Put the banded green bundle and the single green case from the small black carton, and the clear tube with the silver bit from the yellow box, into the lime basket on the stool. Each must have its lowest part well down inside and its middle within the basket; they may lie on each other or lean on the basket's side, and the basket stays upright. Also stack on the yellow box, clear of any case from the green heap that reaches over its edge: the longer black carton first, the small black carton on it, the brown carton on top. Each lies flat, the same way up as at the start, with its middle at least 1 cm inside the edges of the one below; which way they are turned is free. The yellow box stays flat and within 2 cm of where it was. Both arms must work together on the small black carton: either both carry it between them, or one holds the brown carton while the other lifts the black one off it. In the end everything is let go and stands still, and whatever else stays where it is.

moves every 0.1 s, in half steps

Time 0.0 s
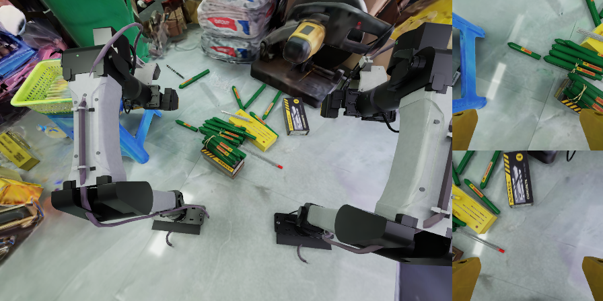C562 R583601332505588548599501488094 L445605346504589546600499493094

L524520508502488499500
L549538517503476496500
L585560533506456495500
L599564543512436492500
L604566550517420489500
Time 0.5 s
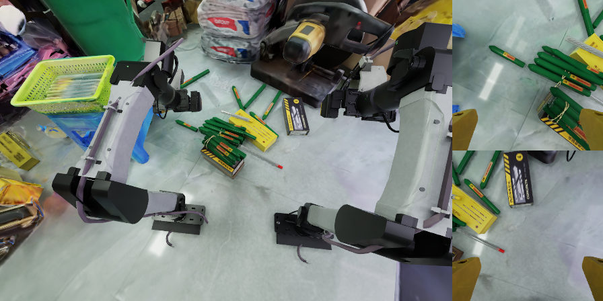C562 R583601332505588548599501488094 L463616353501587549600496505094

L598566555520408490500
L600554568524402485500
L606534578533400481500
L608528582539402480500
L611524584543404478500
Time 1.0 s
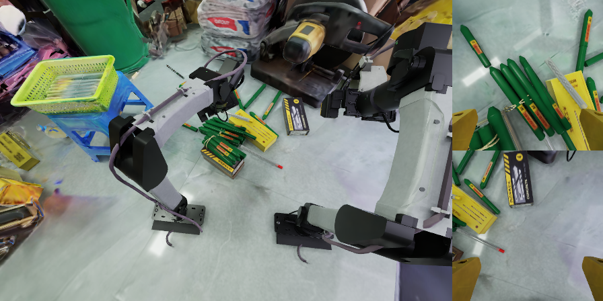C562 R583601332505588548599501488094 L490632366480583551585489551094

L609534581541406479500
L612544577539406480500
L598552568536414483500
L586556561535422484500
L552550543527444491500
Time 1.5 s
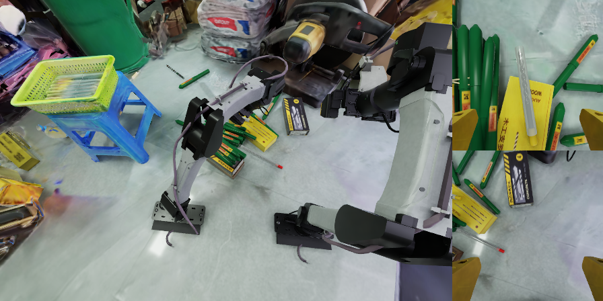C562 R583601332505588548599501488094 L511648378458579545550478584094

L529546530521464496500
L513518516515480499500
L508496512513490500500
L507484510511496499500
L508484507509498500500
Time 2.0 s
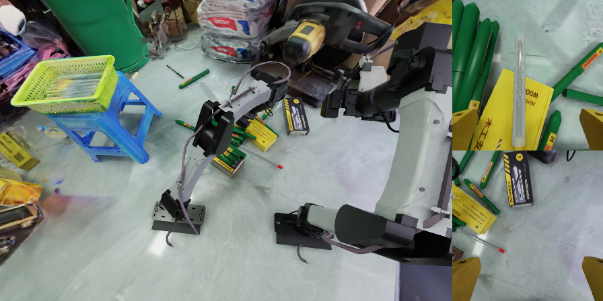C562 R583601332505588548599501488094 L513654380454578543539474588094

L507486505507500501500
L507488505508500503500
L505492504505502502500
L504496503
hold
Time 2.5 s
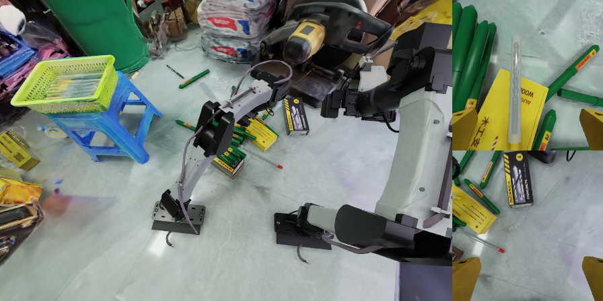C562 R583601332505588548599501488094 L514652381454576546539472587094

hold
hold
hold
L481518507494498505460
L461534516488496508460
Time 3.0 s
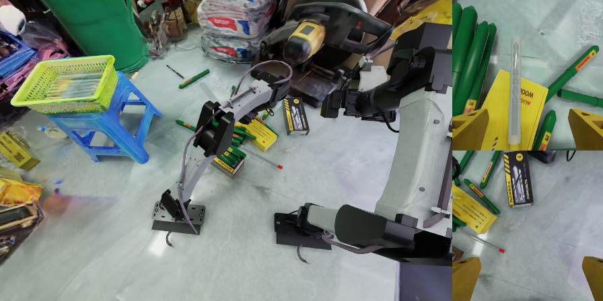C562 R583601332505588548599501488094 L513653381453576545540472588064

L458548519485496510460
L458556519482498509477
L464558514481498507489
L474556507479500504500
L480550506482500500500
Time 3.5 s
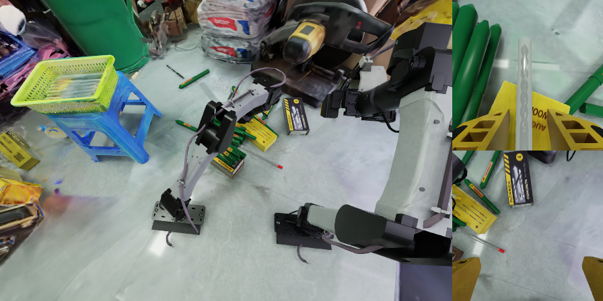C562 R583601332505588548599501488094 L508664383447576538540483590033

L483542506484500499500
L483526506488500499500
L486520507492498497500
L485520506492498497475
L485520506492498497475
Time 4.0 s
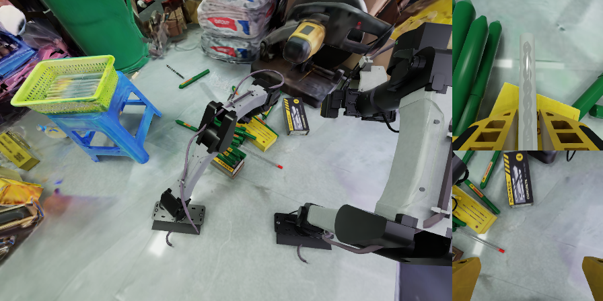C562 R583601332505588548599501488094 L507666383447577536541486590017

L487520505492496497490
L488520504492498497493
L488518504494498497493
L488520502492498497493
L488518499493496499490
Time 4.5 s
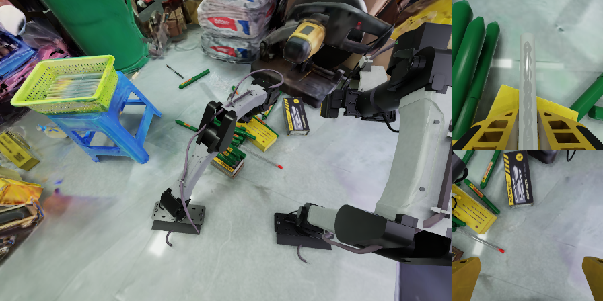C562 R583601332505588548599501488094 L507666384447577536541486590016

L490518498493496499490
L496470502504498491490
L502420504514500484490
L470390486511506490490
L441360472509514495490
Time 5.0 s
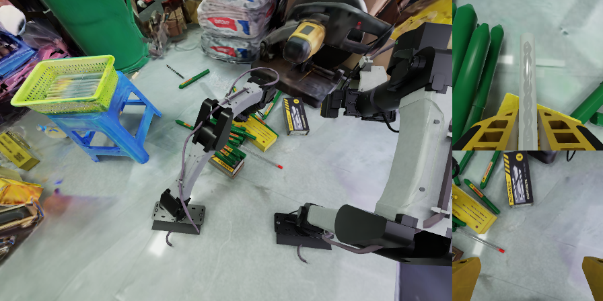C562 R583601332505588548599501488094 L503664383450580534540487591016

L407330467512524505490
L386316471514532513490
L376322469510538520490
L371336468507540526490
L372346465502542530490
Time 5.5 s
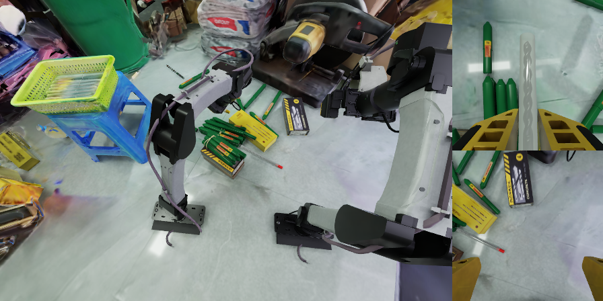C562 R583601332505588548599501488094 L480639377454578542555488583016

L372350462502544530490
L377352462501544529490
L381354460500544527490
R498532526497498506500 L384338468509536522490
R497564551495496512500 L386324476516528519490
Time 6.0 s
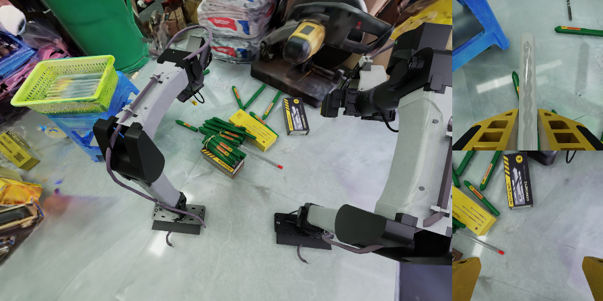C562 R584602334505587548599501489094 L454615373455574551571495570016

R495600586494496519500 L385324483519518515490
R491616604495494525500 L385324483521510514490
R483618615497492529500 L383346486519498510490
R475618617498490530500 L383362495518490509490
R473618618500490530500 L378382500519482506490
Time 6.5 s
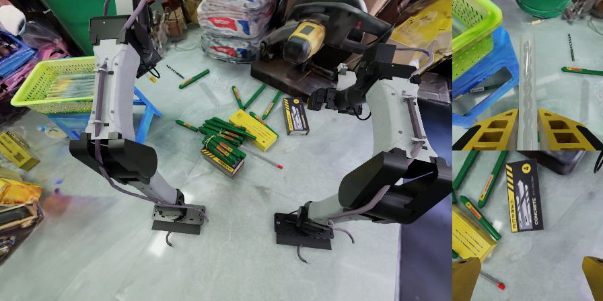C562 R585625359493587549599512492094 L426589375450567555568491573016

R475618617500492530500 L373404498518480504490
R480600627504492529500 L363418488522478502490
R486580638509492527500 L358422479523476501490
R486556625515492519500 L359440471522476502490
R481544602516492514500 L361456471522478502490
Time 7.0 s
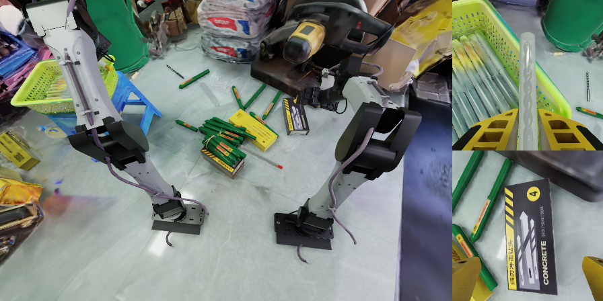C562 R585648385480583551597525496094 L392580374440563550551482584016

R477558552508494507500 L392466479518484504490
R479576520500498500500 L423464490519490506490
R481562498 L473458496515498508490
R486546489492500502500 L503454496513502507490
R493526495 L514450493511502508490
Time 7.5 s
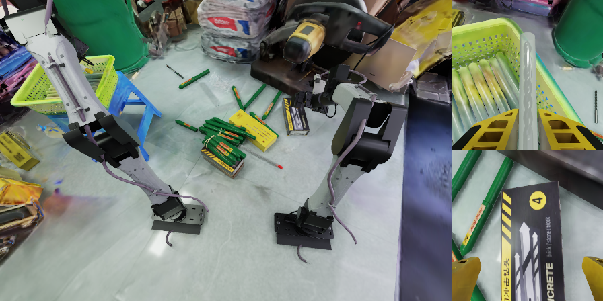C562 R583656389479582553597526499094 L377582373437561548545478587016

R495514498 L515450490511500508490
R495514498 L514456488508500507490
R495514498 L514460488508500507490
R495514498 L512466489505500506490
R496512497 L511474490503498505490
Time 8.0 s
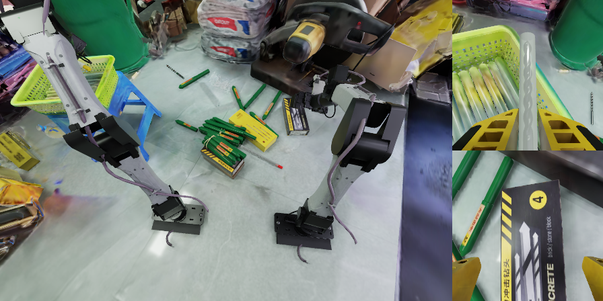C562 R582657389479582553596526498094 L377579373436559550545476586016

R499508498 L510474488505498504490
L504480491503498505490
L505488493
L506488495
L506490495
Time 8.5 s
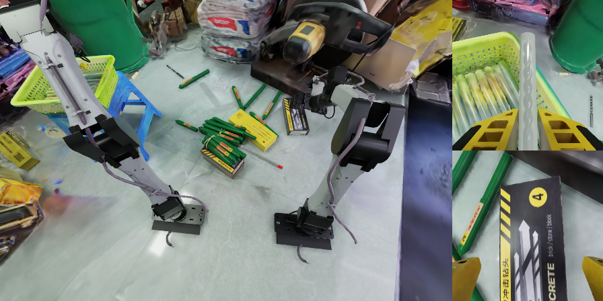C562 R582658389478582552596527498094 L377576372435557550545476586016

L504498500
L501504502
L500508504
L500510504
L499508503
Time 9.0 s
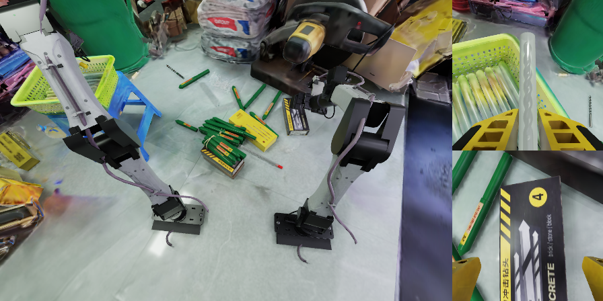C562 R582658389478582552596527498094 L378576371434557550545476586016

L499508503
hold
hold
hold
R496510502499496498500 L493532495492498493490
R494522501496494497500 L486566489482496487490
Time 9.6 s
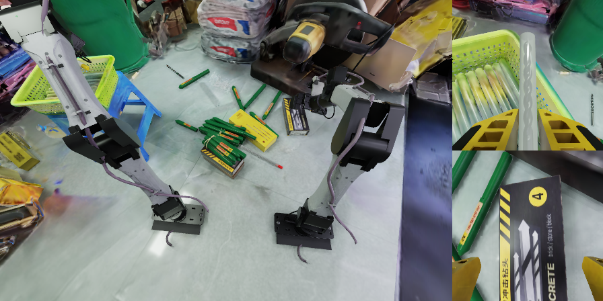C562 R582659389478583552596527498094 L378579372435559548545478587016

R493542504494494497500 L487588489477498482490
R492554506494494497500 L492594488476498481490
R495550507494494497500 L495582487479498481490
R496544502494494497500 L496568484483498484490
R486522503496494493500 L495552487488498486490
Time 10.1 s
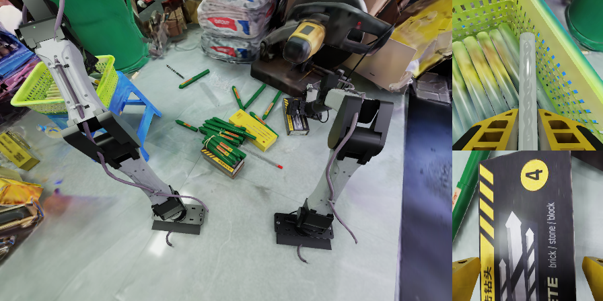C562 R581670388478586545596526498094 L378594371441571539543487589016

R476506506498496492500 L495542487489498488490
R477506507498496479500 L494538489492498488514
R485514506493496465500 L494536489492498488511
R491522505493496461500 L494534489493498490508
R496524505493496461500 L493528490494496492500
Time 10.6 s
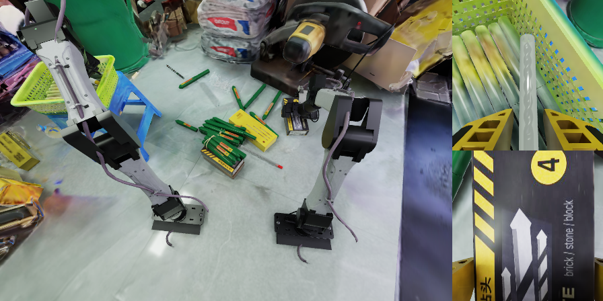C562 R578674389493591541600509499094 L378596371442572539543487589026

R497518504496496475500 L491488491504496498500
R497510504497498486500 L490448494514496506500
R497504504500498496483 L492406493526498516500
R497500504501498497483 L496376493536498522500
R496498505502496499488 L555404494521526519500
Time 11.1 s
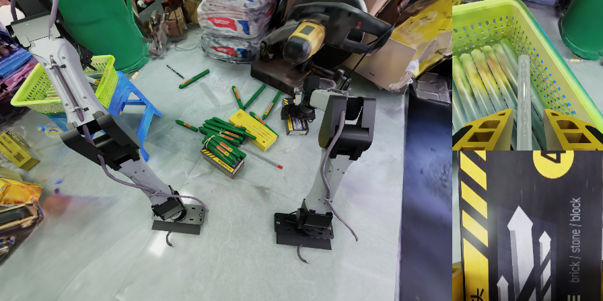C562 R579676388500592539600501499086 L378586371438564545545481588026

R496498505502496499491 L614436495504552516500
R496434522511496499491 L661468493487574514500
R500368538521496498492 L684490504477588512500
R499322537523498497490 L682512496473586509500
R502284539529498496490 L680524486471578506500
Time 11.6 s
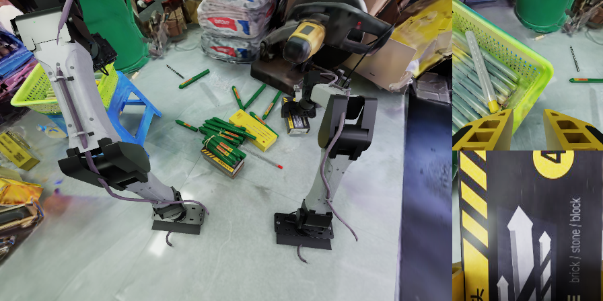C562 R577670388499594534600501500086 L409580367459565564580492560026

R461308516529478499490 L670534466477558503540
R417344491528456501490 L659540451483540502540
R374394478526434502490 L645554432489516497540
R347436469521422505490 L630562420494494492529
R344460464518416504490 L614570412499474489517
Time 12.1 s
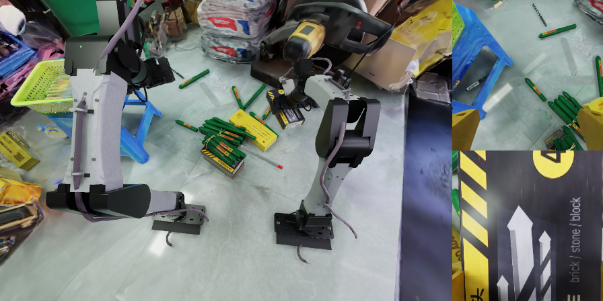C562 R558657384488592536595500532085 L445590354477573565593497536092

R352462466520416503490 L603572413503460487500
R369450469522426504490 L596576419505452484500
R382440473526434507490 L594578429511446483500
R408442471522456507490 L600582446514442479500
R429448467520472508490 L608582460518440477500
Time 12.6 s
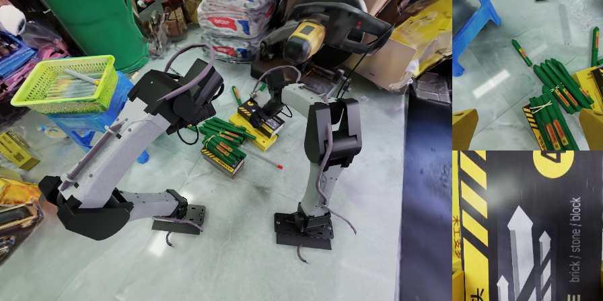C562 R533662376474592529572499569085 L472608336474577558587493548093

R460446480518488509490 L612590473518440475500
R481440494516494510490 L615600474518444473500
R495438503515498508490 L602606479514446479500
R497436506515500508490 L590610483510450484500
R497436506515500508490 L563604496504460500500
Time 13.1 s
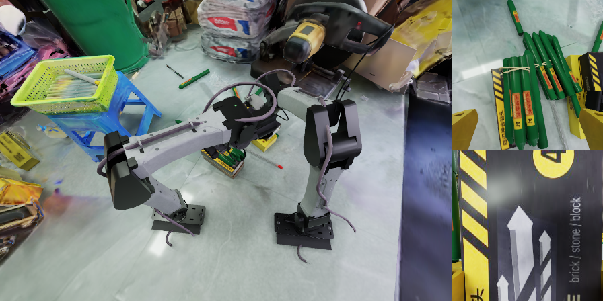C562 R530663373473592528570499571085 L494629330466578553571484569093

R497436506515500508490 L541594501497472513500
R497442506514500509490 L520560503498482510500
R496456505511500508490 L512532501500490504500
R496476502505500506490 L507512501503494501500
R498494501 L506510499
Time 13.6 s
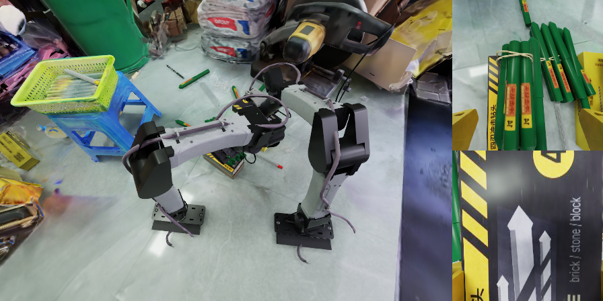C562 R529655374469589534570496572085 L497637330458577549565487575093

L506510499
L507510501
L505510502
L505506502
hold
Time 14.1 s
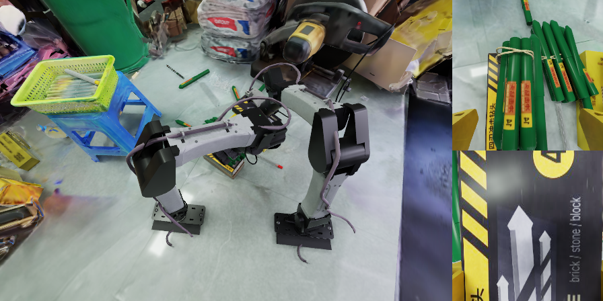C562 R528655374469589534569497572085 L498639330457576548564488576093

hold
L502496504
L502496504
L502496504
L501496502
L501496502
L501498502
L501498502
hold
L478528514478500514500
L453558527457500529500
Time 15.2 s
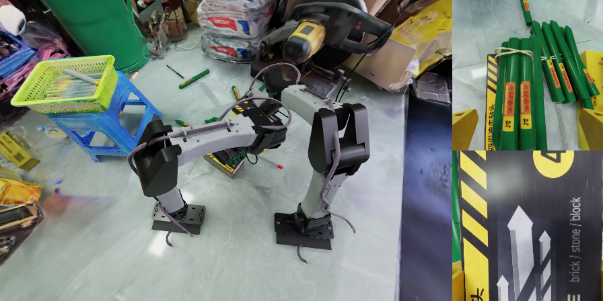C562 R528655374469589534569497572085 L497641332454576546564493576093

L450584526449502531500
L461590516450504526500
L475570504472506508500
L477556499491504496500
L473538496500502496500
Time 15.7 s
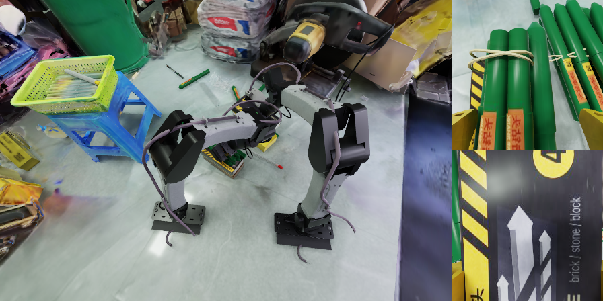C562 R528655374469589534570497572085 L493656337448578535565510575093

L469518496502502499500
R498532496492498497490 L474504498502500499460
R496562493484498495490 L476496497501500502460
R495578491479498495490 L482494500502500499463
R497580490479498495490 L481494498500498500464
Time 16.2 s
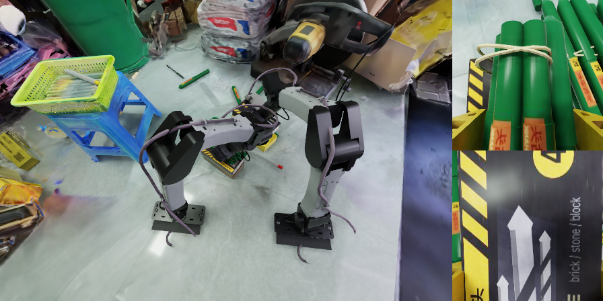C562 R529662373470591528570500572085 L491658337449578536566509575073

R496554493487498496490 L491450505504498495464
R496538493490498498490 L502406512509498491464
R496538493492498497514 L492352515511502490490
R496538493491498496510 L482308523519506488490
R497538490489498497507 L452290525527516491490
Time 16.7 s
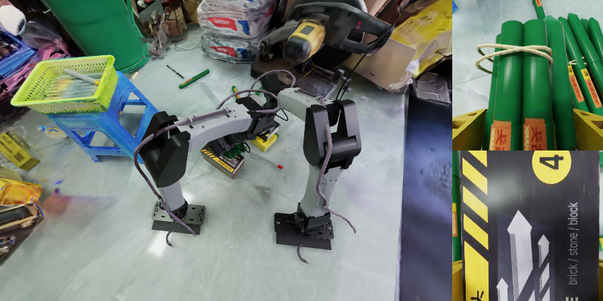C562 R528663374469591529569501572093 L490641336450580533566510574072

R500540487488498495500 L428294526529522494490
R500510491495498496500 L406302526530530502490
R500482496503498496500 L395304527531534509490
R499458498509500500500 L388304527531536513490
R500436500513500500500 L383304527531536516490
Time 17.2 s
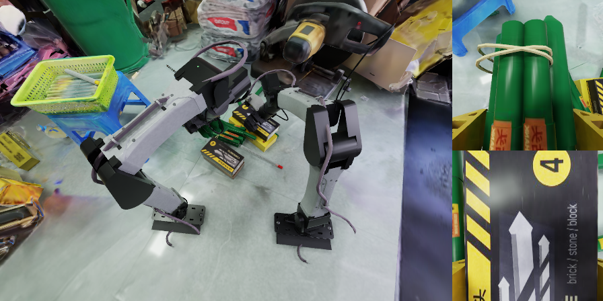C562 R528661374469590530569500572093 L475608340462578550576496564072

R496414493513498500500 L377312532530538518490
R494406483507498501500 L374322536527542522490
R473438431500496504500 L375342551524544524490
R453466383498494510500 L382360563518546527490
R433488343494492514500 L384376567515546528490
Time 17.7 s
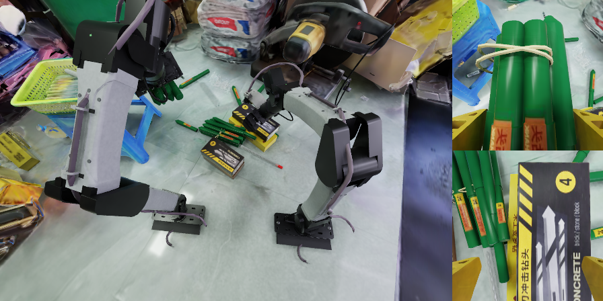C562 R524648362464588533568500574093 L448580352466568565585493551072

R425498338493492517500 L386388572516544526490
R429498345496494518500 L382406568517532520490
R432496346496496518500 L376416557520518517490
R438498368498500517500 L369424534525496514490
R446502391498502514500 L361426518531478511490
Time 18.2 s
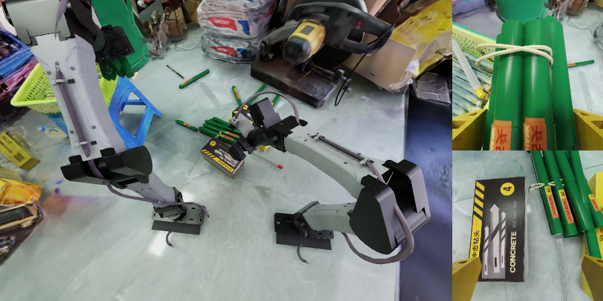C562 R507644332448580531560508580093 L416572365461563567586498551072

R463520433496506513500 L351434494532458510490
R477536465493506513500 L339438480533444512490
R494538485491508505500 L336446474533434512490
R502532483490504498500 L334452471534428509490
R502522486491502496500 L361466480528436506490
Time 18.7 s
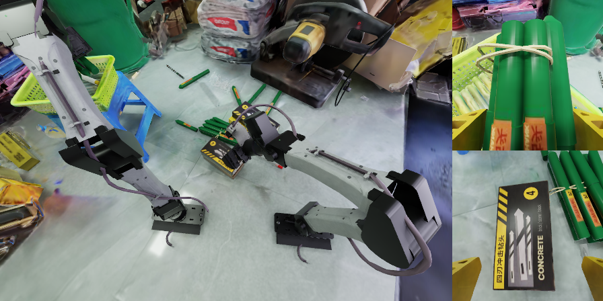C562 R503646327442575532561514578093 L381574365436557551560496580072

R503522487494500497500 L388474484523446506490
R503520487495500496500 L441462486522466507490
R503522487495498494500 L477446482521482510490
R503516492497498495500 L500426478523490513490
R504512495 L501414477523492515490
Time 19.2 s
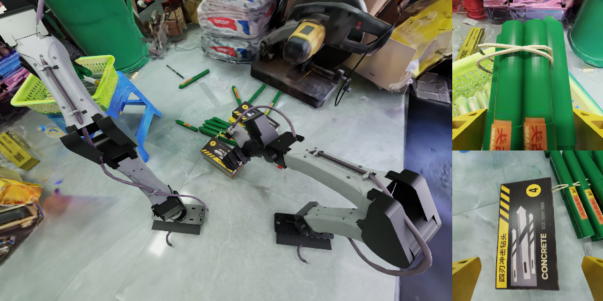C562 R502647326442575531561515578093 L370580366430559540546495589072

R504512495 L501418477523494515490
R504510498 L502422478522494516490
R503506501 L503440480517496511490
R503504501 L508452476511498508490
L509454478511498508490
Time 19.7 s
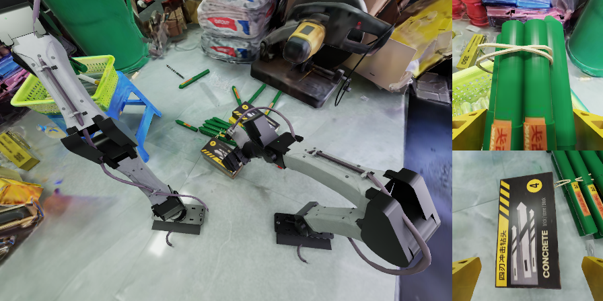C562 R503648325443576530561515578093 L370575365427554541544492589072

L509458482510500506490
L507470487507500505490
L503490496
L498510505
L495524512494502497490
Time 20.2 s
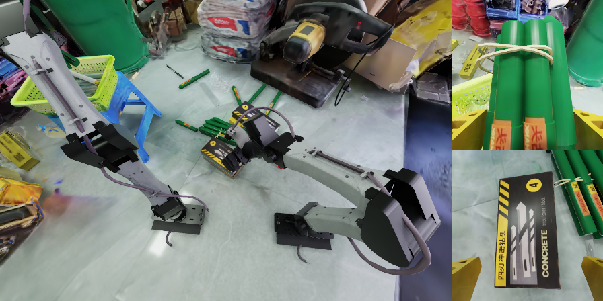C562 R503648325443576530561514578093 L371566362424548544544488589072

L495528512493502495490
L495528512493502495490
L495526512495500494490
L495526512495500496490
L493524513495502496490
L495520512
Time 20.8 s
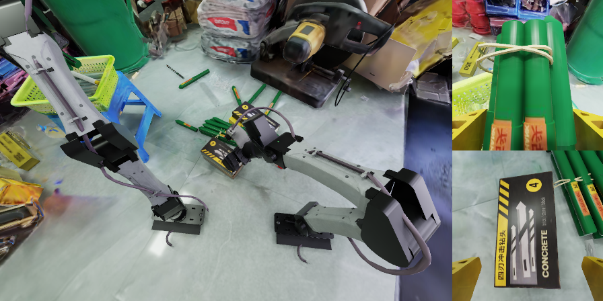C562 R503648325443576530561514578093 L371568363425549543544489589072

L497512508
L498508505
L499504503
L499504503
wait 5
R502510495497498504500 L496538505489498492490
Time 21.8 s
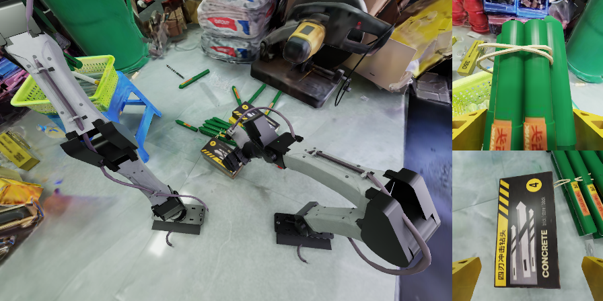C562 R503649325443577530561514578093 L371570363425550543544489589072

R502520490497496506500 L492576511480498483490
R506532490496498509500 L491624509466498473490
R504534491494498514500 L495652507457500466490
R503532494494498514500 L503632501466502468490
R500530496493500517500 L507598501475502473490
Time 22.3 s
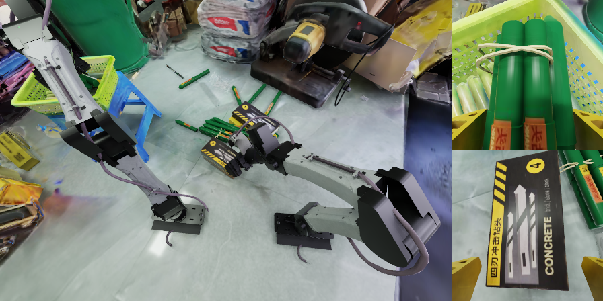C562 R504656323439574529559518579093 L369592365436570531543500590072

R496518497493500513500 L511556494485502483490
R498508496493500508500 L512564494481502481490
R496498502495500507500 L511562494480504483515
R497496504497500506500 L512562496480504483515
R497496504497502506500 L512562496478504484513
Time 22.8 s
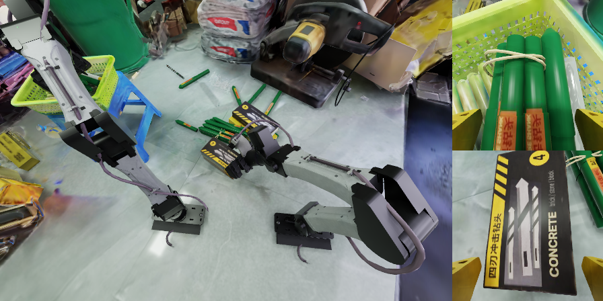C562 R504658322437573527558521579093 L370592364437571531542498591085

R498494505498502505500 L511560499478506484500
R499496503 L509560500481506485500
L507558501481506485500
L506556503482506487500
L505552506485506488500
